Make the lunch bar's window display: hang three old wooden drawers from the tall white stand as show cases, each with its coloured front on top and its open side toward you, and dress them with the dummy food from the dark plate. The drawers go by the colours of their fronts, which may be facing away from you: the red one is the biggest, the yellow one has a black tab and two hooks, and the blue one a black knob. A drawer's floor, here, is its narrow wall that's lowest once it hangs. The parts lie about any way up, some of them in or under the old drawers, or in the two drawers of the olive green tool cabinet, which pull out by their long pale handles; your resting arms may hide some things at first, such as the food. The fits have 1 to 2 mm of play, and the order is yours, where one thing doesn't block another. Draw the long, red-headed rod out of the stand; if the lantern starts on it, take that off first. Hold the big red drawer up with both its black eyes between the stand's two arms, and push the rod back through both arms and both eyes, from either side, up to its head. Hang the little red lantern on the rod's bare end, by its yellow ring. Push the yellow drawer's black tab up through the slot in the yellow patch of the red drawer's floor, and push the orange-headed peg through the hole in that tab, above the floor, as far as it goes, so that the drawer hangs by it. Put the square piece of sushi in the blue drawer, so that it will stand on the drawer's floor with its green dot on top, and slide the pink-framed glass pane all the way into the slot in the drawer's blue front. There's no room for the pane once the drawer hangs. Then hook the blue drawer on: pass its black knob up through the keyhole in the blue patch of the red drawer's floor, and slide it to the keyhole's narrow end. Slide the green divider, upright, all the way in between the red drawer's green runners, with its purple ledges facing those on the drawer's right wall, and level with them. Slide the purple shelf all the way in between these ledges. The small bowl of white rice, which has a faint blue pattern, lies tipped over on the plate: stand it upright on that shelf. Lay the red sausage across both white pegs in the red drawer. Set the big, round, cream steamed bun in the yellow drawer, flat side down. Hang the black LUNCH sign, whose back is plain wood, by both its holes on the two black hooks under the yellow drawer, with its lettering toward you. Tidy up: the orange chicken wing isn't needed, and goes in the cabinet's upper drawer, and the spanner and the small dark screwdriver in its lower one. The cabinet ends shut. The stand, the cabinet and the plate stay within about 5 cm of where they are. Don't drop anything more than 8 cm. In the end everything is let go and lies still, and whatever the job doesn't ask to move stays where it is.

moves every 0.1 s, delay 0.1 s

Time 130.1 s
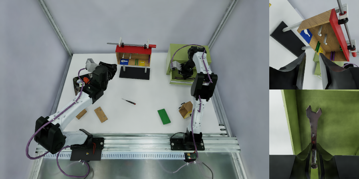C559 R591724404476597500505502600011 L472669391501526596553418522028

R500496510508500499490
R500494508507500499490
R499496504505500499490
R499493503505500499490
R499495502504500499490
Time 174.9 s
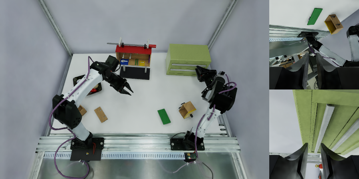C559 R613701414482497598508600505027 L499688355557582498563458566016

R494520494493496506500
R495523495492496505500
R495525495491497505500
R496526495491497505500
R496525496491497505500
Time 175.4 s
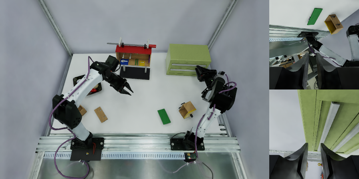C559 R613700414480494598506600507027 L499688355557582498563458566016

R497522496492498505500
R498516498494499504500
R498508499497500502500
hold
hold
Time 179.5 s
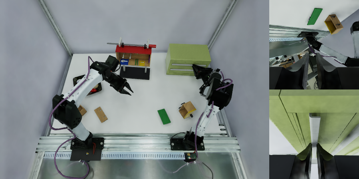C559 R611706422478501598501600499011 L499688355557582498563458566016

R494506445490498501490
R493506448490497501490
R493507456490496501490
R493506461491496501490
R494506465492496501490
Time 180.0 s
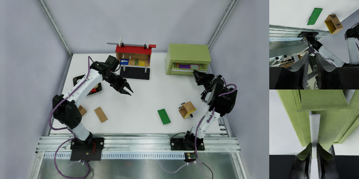C559 R610705409480509598501600491011 L499688355557582498563458566016

R494506466493497502490
R494506469494497501490
R494506472494497501490
R494505475495497502490
R495504476495497501490
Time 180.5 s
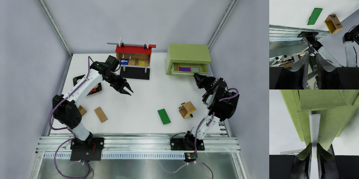C559 R609705403480514597501599486012 L499688355557582498563458566016

R496503476496497501490
R496502475497498501490
R496502478498498501490
R496502481
R496502484
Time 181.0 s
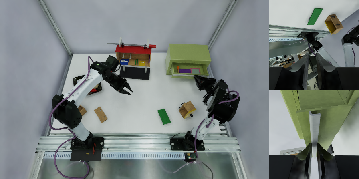C559 R609705400480517597501599483012 L499688355557582498563458566016

R497502485
R497502485
R497502487
R497502492
R497502496
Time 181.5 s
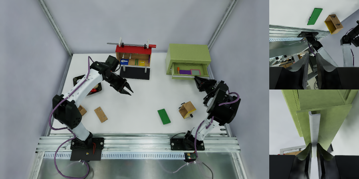C559 R609705396480517596501599483012 L499688355557582498563458566016

R497501498
R498501499
R498501499
R498501499
R498501500
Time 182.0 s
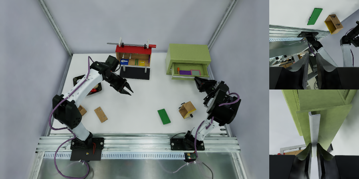C559 R609705396479517596500599483012 L499688355557582498563458566016

R498501500
R498501500
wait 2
R499501500499499500517
R499501500499500500517
R500501500499500500516
R504497502502502498500
R505494504503502497500
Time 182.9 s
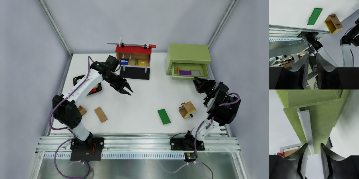C559 R608707395476520595498598479027 L499688355557582498563458566016

R505494504503502497500
R505494503503502497500
R505495498502502497500
R505496493501501497500
R502496487499499494500
R499496483496498491500
R491495486491494486500
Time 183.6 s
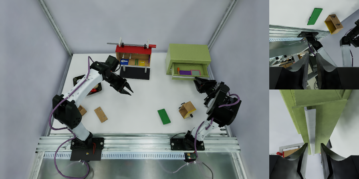C559 R609706393478519596502598480028 L499688355557582498563458566016

R483495490488491482500
R480496494485489480500
R480495497484489478500
R480495497483489477500
R482497495482490477500
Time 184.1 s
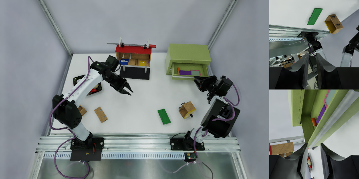C559 R603699391475533591527593474028 L499688355557582498563458566016

R483496495482491476500
R484496494482491476500
R484495493483491475500
R485493492483491475500
R486491492484491475500
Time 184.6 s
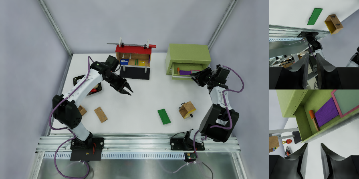C559 R595693392477553582556576467028 L499688355557582498563458566016

R487490492484491475500
R488492494484491475500
R489496496484491475500
R491505500483490475500
R492512502483489475500
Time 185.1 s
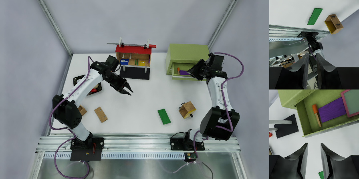C559 R588685393484567573580551470028 L499688355557582498563458566016

R495518506483488476500
R496520509484488476500
R497523512485487476500
R497523513486487478500
R499520509489490482500
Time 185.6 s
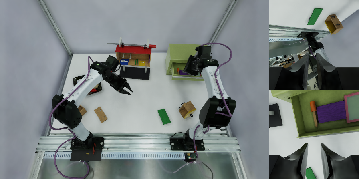C559 R582690398493580560595524480028 L499688355557582498563458566016

R501516508491492485500
R501513506492493488500
R500510508493494489500
R499510508494494491500
R498511506494495492500
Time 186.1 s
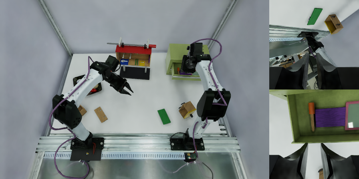C559 R581695402499585553599507489028 L499688355557582498563458566016

R498510505494496493500
R497508506495497494500
R496507507496497495500
R497506504496498496500
R499505502497499497500
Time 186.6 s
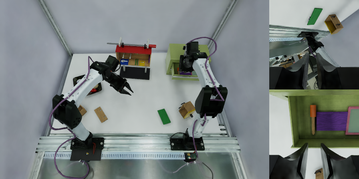C559 R580697404501586551600501495028 L499688355557582498563458566016

R500503501497500498500
R500503500497500498500
R500503500497501498500
R500504500497501498500
R500504500
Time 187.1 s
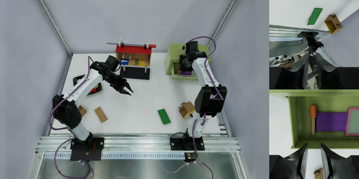C559 R580697405502587550600500495028 L499688355557582498563458566016

R499503499
hold
hold
hold
hold
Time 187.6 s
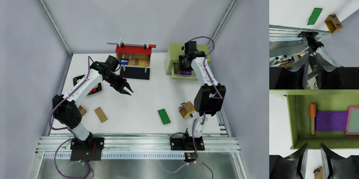C559 R580699405504588548600498495028 L499688355557582498563458566016

hold
R499501504
R499503506502500501500
R498510511
R497518515
R496523518
R496527518
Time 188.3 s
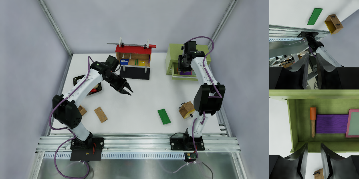C559 R579700407504587548600498495028 L499688355557582498563458566016

R497520513
R500517511
R502516508
R502516507
R502519505
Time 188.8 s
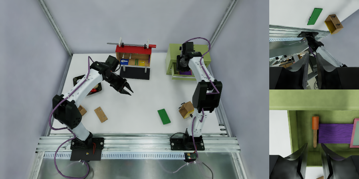C559 R579705411503587550600498496028 L499688355557582498563458566016

R502521503
R502521503
R502518502
R502517501
R502517499
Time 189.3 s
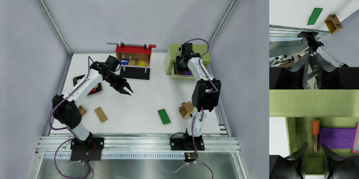C559 R579708413503587550600498496028 L499688355557582498563458566016

R502517498498501500500
R502515498
R502513498
R502511498
R502510498
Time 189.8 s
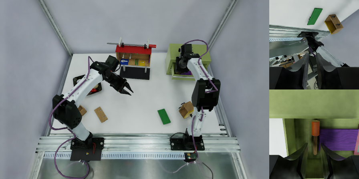C559 R579710413504587549600498496028 L499688355557582498563458566016

R502510498
R502510498499501501472
R502509498499501501472
R502506499500501501482
R501505499499501501494
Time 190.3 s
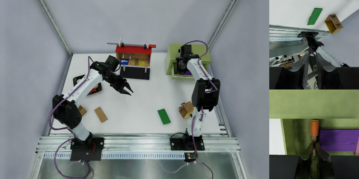C559 R579712413504587549600498496007 L499688355557582498563458566016

R501505497499501501494
R500504495498500501494
R500504495
R499504495
R499504495
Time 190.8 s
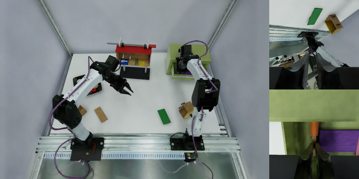C559 R579712414504586551600498495007 L499688355557582498563458566016

R499504495
R500504495
R500504495
R500504495
R500504495
R500504495
R500504495
R500504495
R500504495
R500504495
R500504495497500500514
R500504495497500500507
R500504495497500500505
R500497502
R500497502
R499497502
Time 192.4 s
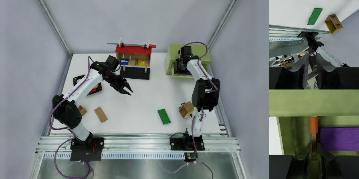C559 R579713412504588548600498495013 L499688355557582498563458566016

R499497502
R500497503
R500497504
R500498505
R500498506
R500499507
R500499507
R500499507
R500499507
R500499507
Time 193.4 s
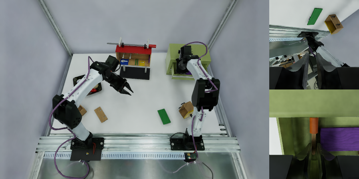C559 R579713412504588547600498495013 L499688355557582498563458566016

R500499507
R500499505502500500487
R500499504502500500487
R499499503502500500493
R499499503501500500494
